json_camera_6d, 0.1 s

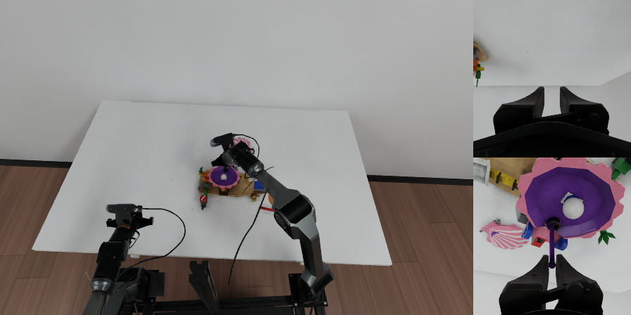R -42 12 1055, -22 12 97, -92 31 -25, 7. L -356 188 927, -8 -33 94, -100 2 -8, 18. Camera 1053, 3 -57 -82
{"right": {"position": [-0.042, 0.012, 1.055], "rotation": [0.327, 0.944, -0.045, -0.918, 0.306, -0.250], "gripper": 0.007}, "left": {"position": [-0.356, 0.188, 0.927], "rotation": [-0.004, 0.944, 0.330, -0.997, 0.023, -0.077], "gripper": 0.018}}

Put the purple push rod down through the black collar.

{"right": {"position": [-0.046, 0.013, 1.056], "rotation": [0.318, 0.947, -0.038, -0.918, 0.298, -0.261], "gripper": 0.004}, "left": {"position": [-0.356, 0.188, 0.927], "rotation": [-0.004, 0.944, 0.331, -0.997, 0.023, -0.077], "gripper": 0.018}}
